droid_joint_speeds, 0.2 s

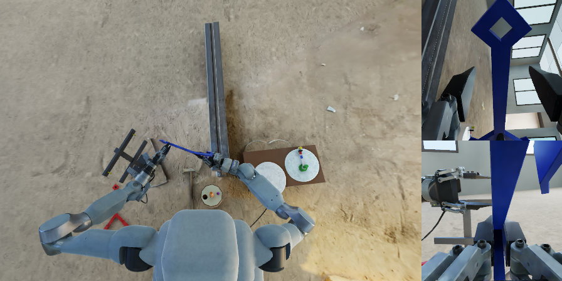R joints -48 53 -17 92 38 19 -33, 434 72 399, 34 94 9, 94 -34 0, 9. L joints 47 -12 36 -106 -146 -8 41, 473 216 411, 83 -56 -2, -3 -8 100, 54. Camera 79 -26 1516, 36 1 -93, 0 -100 -1

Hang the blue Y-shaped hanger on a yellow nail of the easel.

[0.00, 0.00, 0.00, 0.00, 0.00, 0.00, 0.00, 1.00, 0.07, 0.11, 0.03, -0.03, -0.02, 0.00, 0.12, 0.45]
